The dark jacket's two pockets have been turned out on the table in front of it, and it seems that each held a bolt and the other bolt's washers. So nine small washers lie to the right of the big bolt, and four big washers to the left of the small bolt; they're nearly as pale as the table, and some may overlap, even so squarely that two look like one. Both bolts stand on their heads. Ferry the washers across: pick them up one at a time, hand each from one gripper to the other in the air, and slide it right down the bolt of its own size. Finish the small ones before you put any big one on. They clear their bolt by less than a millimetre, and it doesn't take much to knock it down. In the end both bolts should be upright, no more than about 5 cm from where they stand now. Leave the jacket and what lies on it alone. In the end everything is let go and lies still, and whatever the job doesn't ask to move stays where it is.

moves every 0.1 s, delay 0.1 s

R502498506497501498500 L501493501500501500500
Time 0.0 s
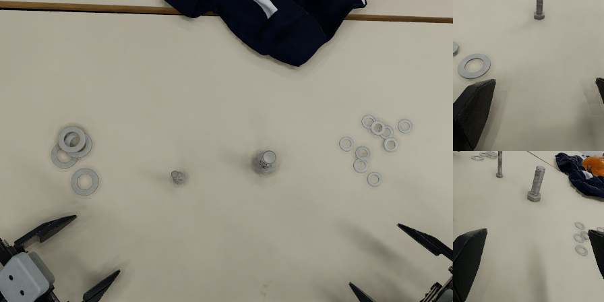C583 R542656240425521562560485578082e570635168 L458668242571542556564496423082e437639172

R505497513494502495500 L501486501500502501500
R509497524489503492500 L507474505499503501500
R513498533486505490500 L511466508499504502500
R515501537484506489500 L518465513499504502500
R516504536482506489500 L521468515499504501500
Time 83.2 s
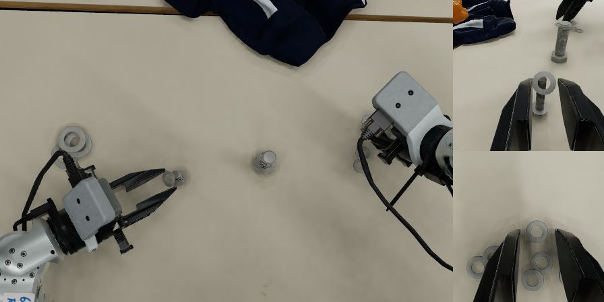C583 R547671282459582540570501571026e570627221 L482657262584526548550497413018e442646193

L506501503
L505502502
L504502502
L504502502
L503502501
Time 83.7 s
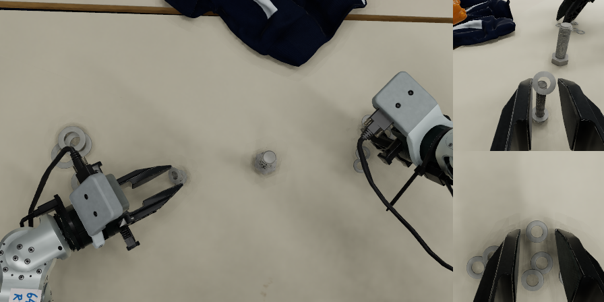C583 R547671282459582540570501571026e570627221 L484657263584526548550498413018e442647194

L502502501
L501502501
L501502500
L501502500
hold
hold
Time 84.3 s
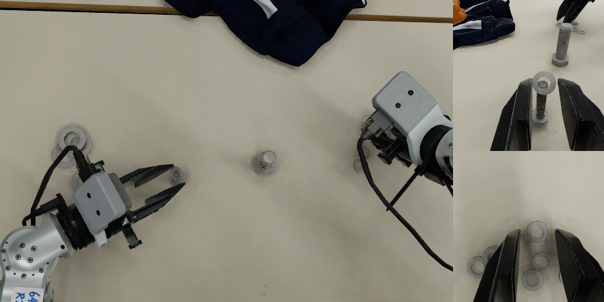C583 R547671282459582540570501571026e570627221 L484657263584527548550498413018e442647195

hold
hold
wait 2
L500501500499500503490
L500502500498500506490
L500503500495501512490
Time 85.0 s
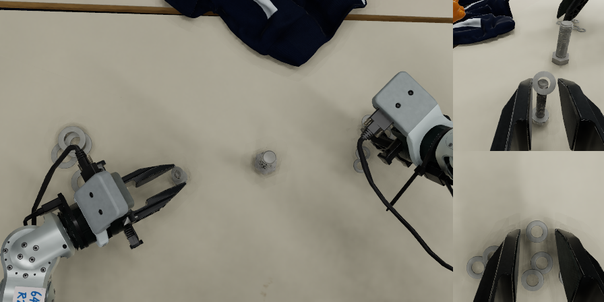C583 R547671282459582540570501571026e570627221 L485657263583530547550498413018e442646196

L499504500492500516490
L499504499490500519490
L498505498489499519490
L498505498488499519490
L497505498488499519490
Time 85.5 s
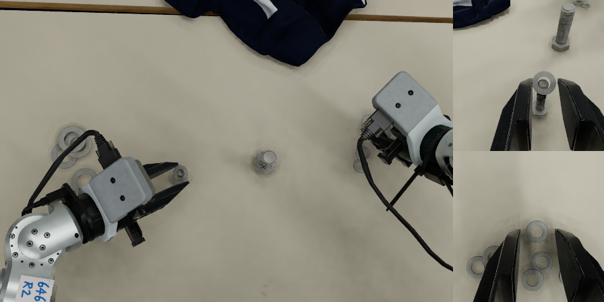C583 R547671282459582540570501571026e570627221 L486657263574555540549499413018e439641204

L495506498488499520490
L494506498489498520490
L494507498489498518490
L494508497490498515490
L493506499494498509490
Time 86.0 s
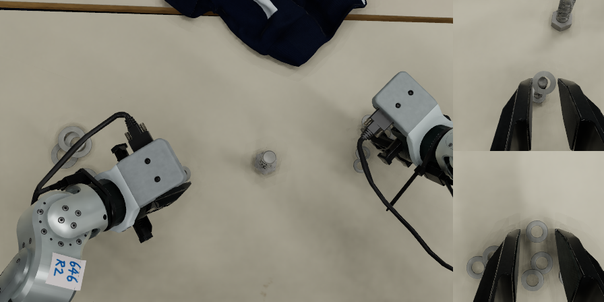C583 R547671282459582540570501571026e570627221 L486657263556577530548499412018e439634216

L493506500496497505490
L493505500497497502490
L495502502
L496500503
L496500503
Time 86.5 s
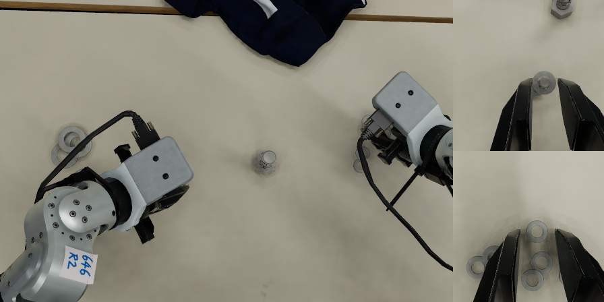C583 R547671282459582540570501571026e570627221 L485659262554580528549498413018e440632218

L496500503
L497499503
L499499502
hold
hold
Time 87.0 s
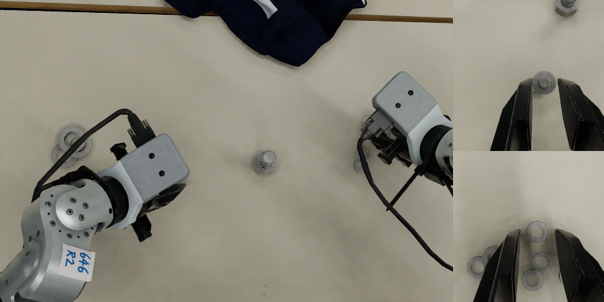C583 R546671282459582540570501571026e570627221 L484659263553580529550498414018e439633217

hold
R500502500 L500502500
R500503500 L500505500
R500505500 L500509500
R501506500 L500513500
R501505500 L501515500
R501504500 L501516500
R501503499 L501515500
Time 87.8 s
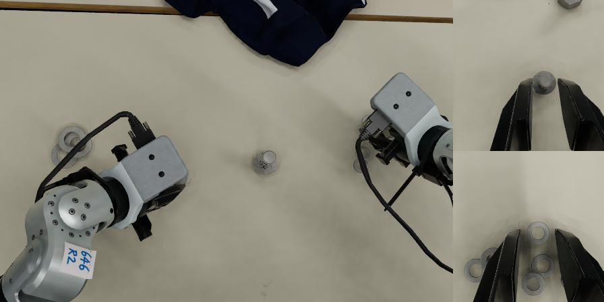C583 R546673282458582540570501571026e569627221 L484664263553580528550497414018e439634215

R501503499 L501513499
R501502499 L502510499
R501503498 L502508499
R501503498499500499474 L502506499500501500514
R501502499499501499474 L502504498500501500508
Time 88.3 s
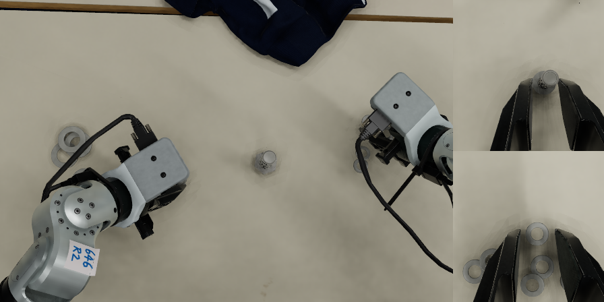C583 R547673282459581541570499571018e569627221 L484668263553580528550498413023e440636214

R500502498498500500483 L502502498500500500505
R500502498498500500483 L502502498
R500502498499500500483 L502501498
R500502498 L502501498
R499502498 L501501498
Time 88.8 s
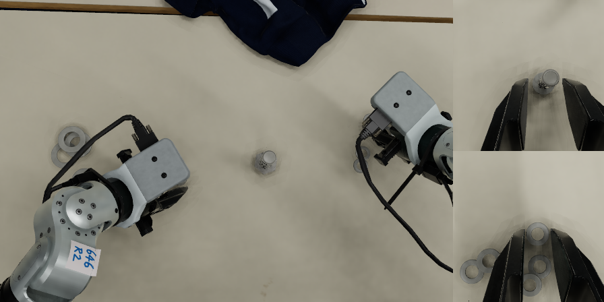C583 R547673282459582541570500571018e569627221 L484668263553580529550498413026e440636214

R498495500 L498496497
R497489501 L495491496
R497480501503498503490 L493486496497500496500
R497471502508496505490 L493484496495500493500
R494461503514493510490 L494481497491500487500
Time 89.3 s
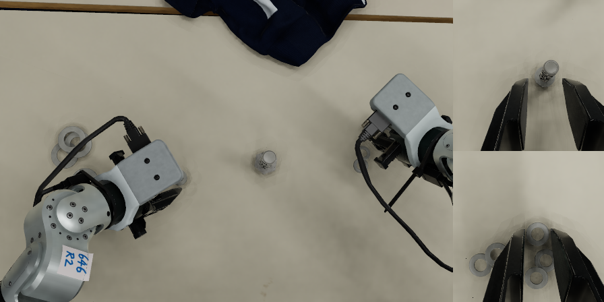C583 R547671280458582539570502572018e571627219 L481665262554579528551496414026e438635213

R489457503517492513490 L495479498489499483500
R485455502520491514490 L496477501488498480510
R483455500520491514490 L498475502488498479510
R481456498521490514490 L500475503487498478505
R480456498521490514490 L501475503487498479500
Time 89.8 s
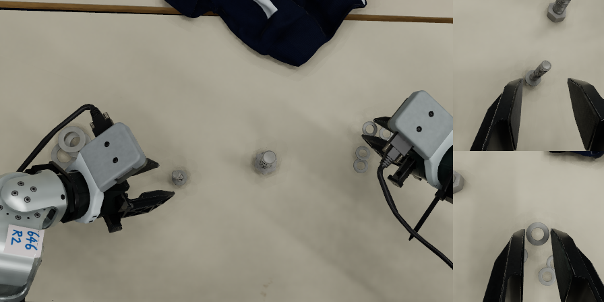C583 R541658276437562546559500580018e576628211 L480655262576563517547465419035e437632214

R479457497521491513490 L503476504487498479500
R479457496521491513490 L505477504487499478500
R476460494521491514490 L507478504486499478500
R476462494521491514490 L508478505487499478500
R475464493521491514490 L510478505487499478500
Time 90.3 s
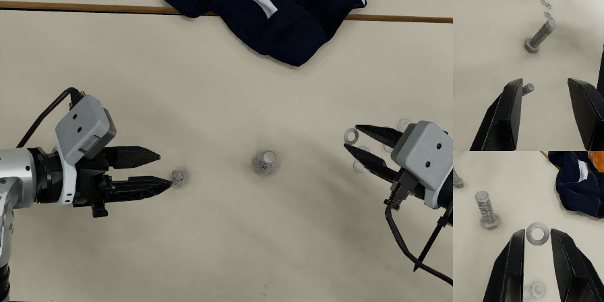C583 R532647272422539548550494586018e576631205 L482648264590543510536441428035e439631218

R475465492520491513490 L511479506487499478500
R475468492520492513490 L511479506487499478500
R474470492520492513490 L512480506487499479500
R473472492519492513490 L513481505487498479500e507496508
R471475492519491512490 L514481505487499478500e507497507
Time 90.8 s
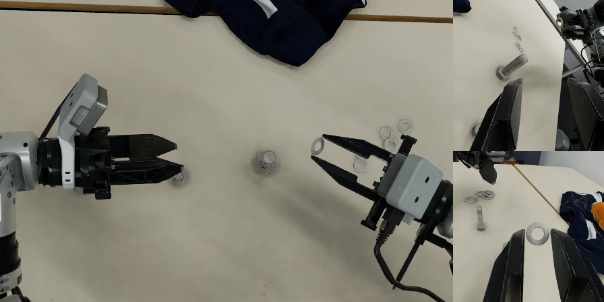C583 R521637268411510544542483589018e571638203 L487641267599515508517421441035e443630222

R469479493518491512490 L515482505487499478500
R469482496519491512490 L516482506487499478500
R472487499518491512490 L517483504487499478500
R477490501518492512490 L516482504488498479500
R484494503518492512490 L517483503488498479500
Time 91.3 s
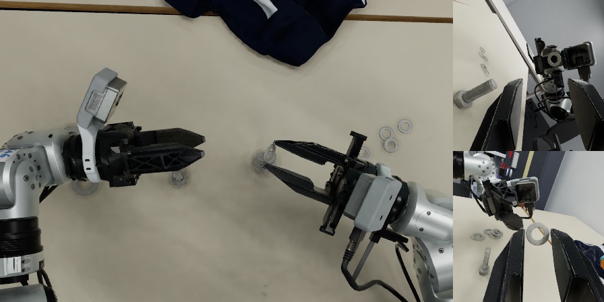C583 R508632266406483531535471589018e562644206 L494636269599486510492410457035e448632225

R488496502517492512490 L517485501488499479500
R494497501513495508490 L511489500492499485500
R499496501510497506490 L508490499494499488500
R500494500509497506490 L508492497495499490500
R500492501509497507490 L510490496496500490500
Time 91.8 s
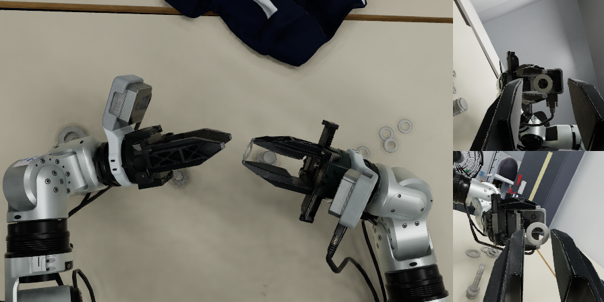C583 R504633267407468518530462587018e553646212 L500634269593467516473409469035e453636224

R501492501507499505490 L508490497499501494500
R502492501505500503490 L506491497500501496500
R501492501504500501490 L506493496
R500491501504500501490 L506492496501501497500
R500491501504501502490 L506493496
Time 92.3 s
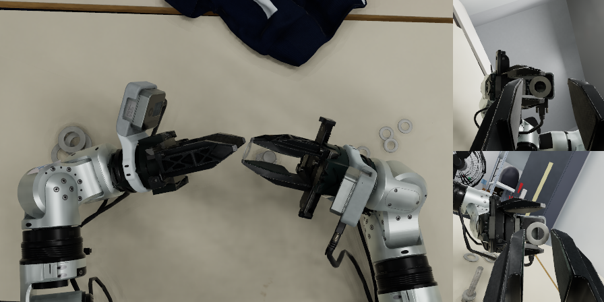C583 R504633267408465516530460587018e551645214 L502632268592464517470409470035e455639222

R501494500503501502490 L506493496
R500495500 L505494496
R500497500 L503493497
L502494497
L502494497
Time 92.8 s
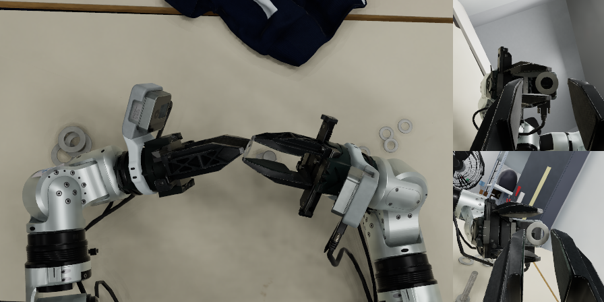C583 R504631267408463516532459585018e551645215 L504632268592464517470409470035e456640221

L502495498
L502495498
L502496498
L501497499
L501498500
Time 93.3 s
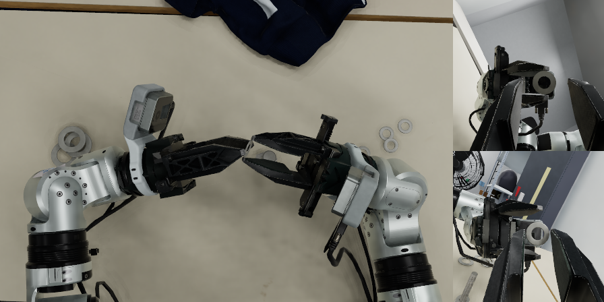C583 R504631267408463516532459585018e551645215 L504631267591462516468410470035e456640221

hold
hold
hold
hold
L500500500500500500465
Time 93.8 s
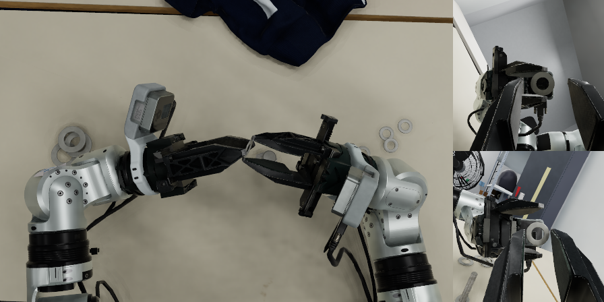C583 R504631267408463516532459585018e551645215 L504631267591462516468410470028e456640222

L500500500500500500465
L500500500500500500479
L500499500500500500482
L500500500500500500482
L499500500500500500482
R500500500500500499514
R501500499499500499508
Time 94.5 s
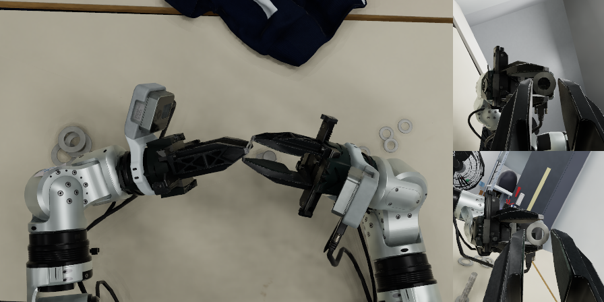C583 R504631267409463516532459585019e552645214 L504631267591462516468410470018e456640222

R508500497496502498505 L496498501503499503490
R514501494493505496500 L492497503506498506490
R523502492488508493500 L484497503511496510490
R530503492485511491500 L477499503515495513490
R534505495484512491500 L474503499517494514490
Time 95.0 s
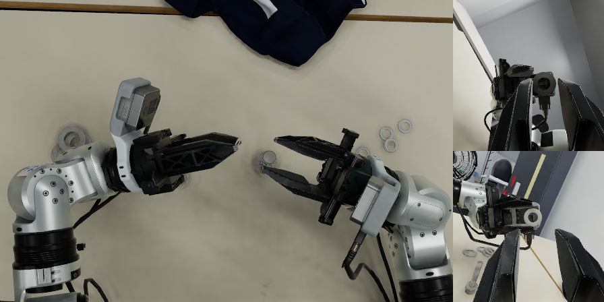C583 R512633265408474529537467587026e560645207 L499629268594469516478411459018e452639221

R534506498484513492500 L476508496516495515490
R536509502483514492500 L476510494516494515490
R536513503483514492500 L477511494517494515490
R536515505483514492500 L478514493517494514490
R536517506483515491500 L478514493518494514490
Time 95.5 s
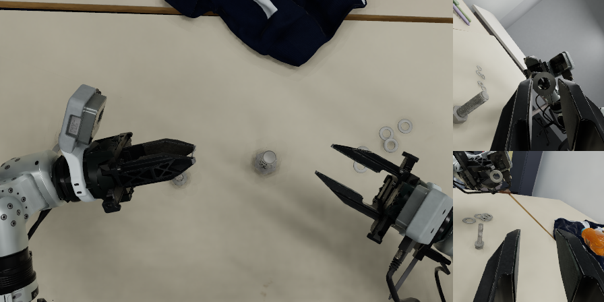C583 R528639266414500552551483584026e572639196 L488634265597488519502422437018e443638214

R536520507483515491500 L480517492517494514490
R535521507483515491500 L480518493517494515490
R535523508483515491500 L480518494518493515490
R534525508482516491500 L481519495519493515490
R533527508482516490500 L483521495519493515490
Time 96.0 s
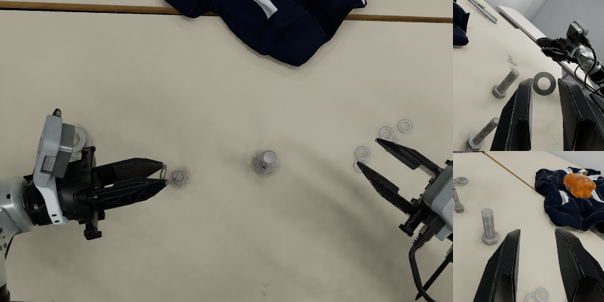C583 R540647269427524564564494576026e577634194 L481641261597502524520439424018e439640206

R532528507482516490500 L484522496518493515490
R528529507483515490500 L487523497518494515490
R523528506484513492500 L490521499516494514490
R520525504487511493500 L492518500513495512490
R517522502488510493500 L495515501511495511490
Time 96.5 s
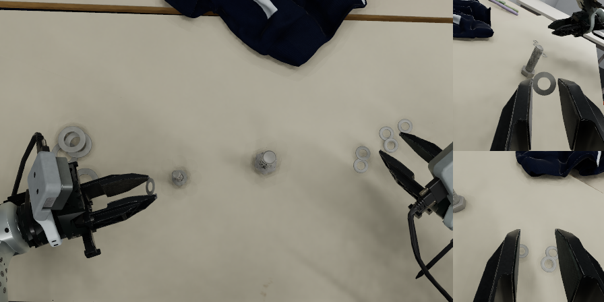C583 R549658273444548568577500564026e579631196 L477650259593514533535462414018e438642198

R514518501489509493500 L496514502510495510490
R512515501490509494500 L497513501509496509490
R510512500492507495500 L497511501508496508490
R508508500495505496500 L497508500505497506490
R507508500493506495500 L498508501507496507490
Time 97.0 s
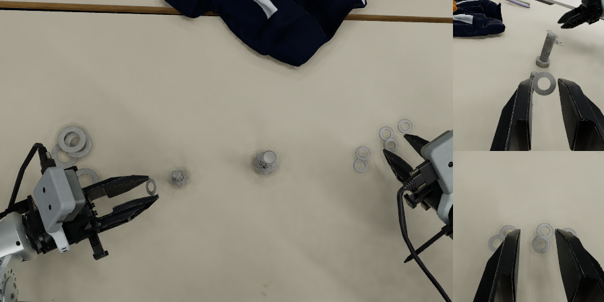C583 R552665273455560566583502556026e578631200 L477654259590519539542477412018e439644195

R507508500490509494500 L498509501509496509490
R506509500488510493500 L498510501511495510490
R505509499488510494500 L498508500511495511490
R505509497488509494500 L498507500510495510490
R506506497492506495500 L498505500507497508490
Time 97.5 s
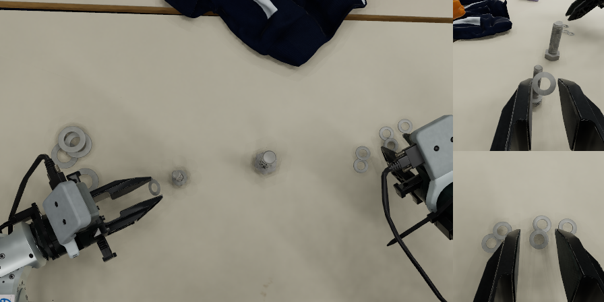C583 R552667274469573560589501545026e576631205 L478656259585524546548495413018e440645192

R506504497496504497500 L498504500503498504490
R506502498499502498500 L497503500501499503490
R504500500 L497503499
R505500500 L497503499
R505500500 L497503500
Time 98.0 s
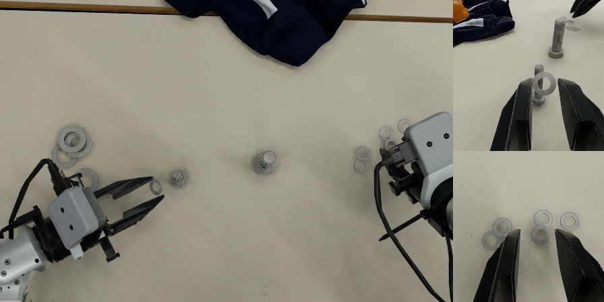C583 R552668273471575559590501544026e576631207 L478656259585525547549498413018e440645191

R505500500 L497503500
R504500500 L497502500
R503499500 L498501500
R502499500
hold
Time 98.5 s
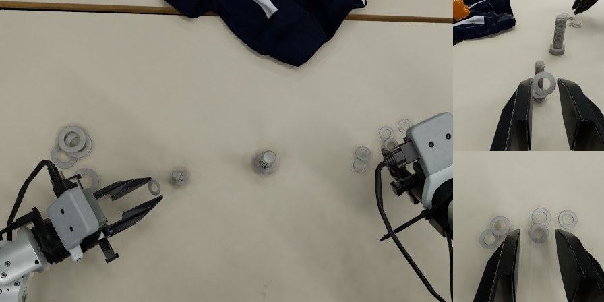C583 R553668273471575559590500543026e576631206 L478657259584526547549499413018e440645191

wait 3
R500500501 L502500502
R500501501 L505500503
L506500504
R500502501 L508501504
R500503501 L509500504
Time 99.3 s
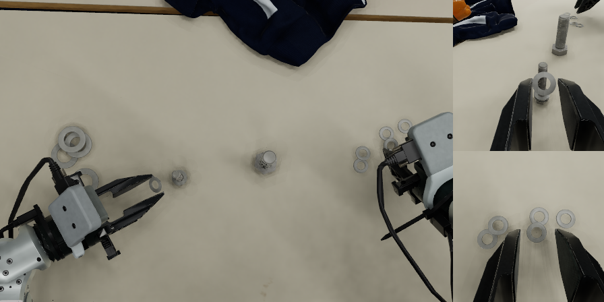C583 R553668273472575560590500543026e576631206 L478657260584527548550499413018e440646191

R500503500 L508501503
R499504500 L508501503
R499504501 L509500504
R500505500 L508500503
R499505500499500501500 L507501503
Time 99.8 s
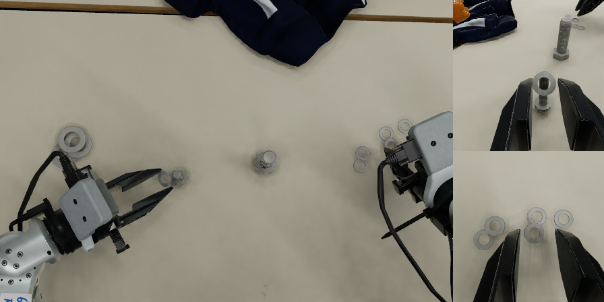C583 R554669274472575560590500543026e576631206 L481657262584527548550499413018e441646193

R498504500 L507501503
R499505500 L508500503
R498504500 L507501502
R498504500 L506501502
R497504500 L506500502
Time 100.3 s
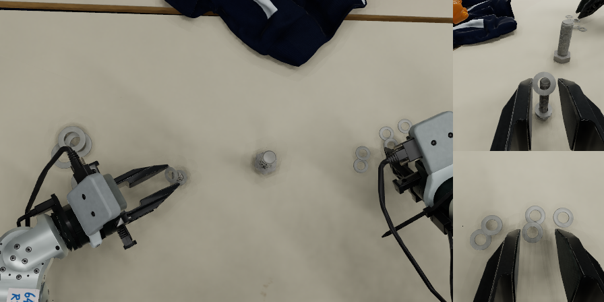C583 R554670274472575560591500542026e576632206 L483657263584527548550499413018e442646194

R498504499 L505500501
R498503499 L503501501
R498502499 L503500501
R498502500 L503500500
R498502500 L503500500
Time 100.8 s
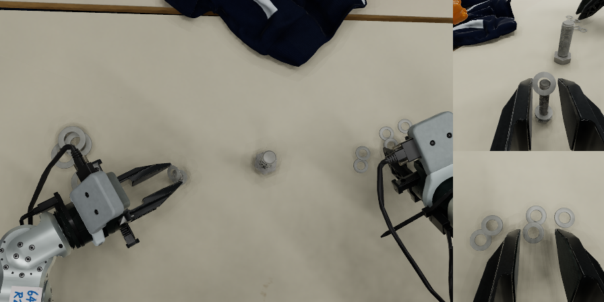C583 R554670274472575560591501542026e576632206 L484657263584527548550499413018e442647195

R499502500
hold
hold
hold
L500501500498500502490
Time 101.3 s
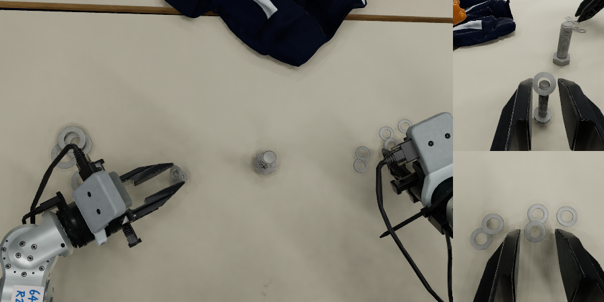C583 R554671274471575559591501543026e575632206 L484657263584527547549498413018e442646196

L500502500497500506490
L500503500494500512490
L500503500492500516490
L500504499490500519490
L499503498489500519490
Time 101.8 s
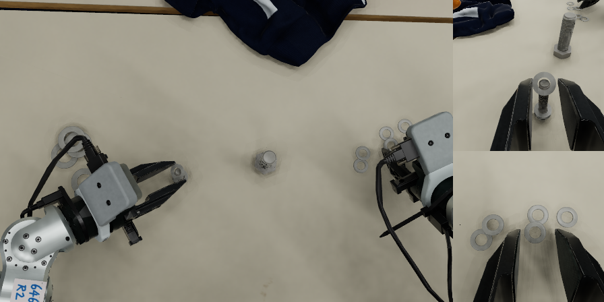C583 R554671274471575559590501543026e575632206 L485657264579544544549498413018e440643200

L498504497489500520490
L497504497489499519490
L497504498489499520490
L496506497488498520490
L495505498490498518490
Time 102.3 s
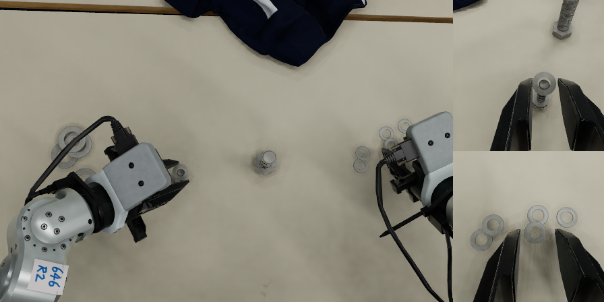C583 R554671274471575559590501543026e575632206 L486657264563570533548498412018e438636211

L494507497491498515490
L494505499495498509490
L494505500497498504490
L495502502
L496500503
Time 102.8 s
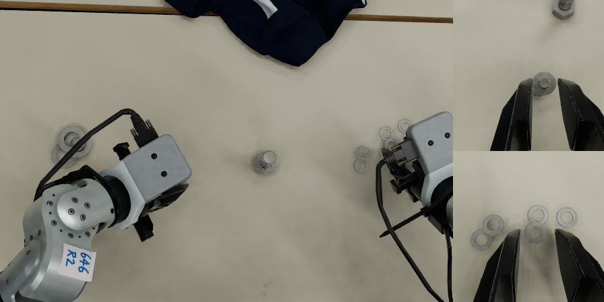C583 R554671274471575559590501543026e575632206 L485659262554580528549497413018e439632218

L496499503
L496498503
L497498503
L498498502
L499499502
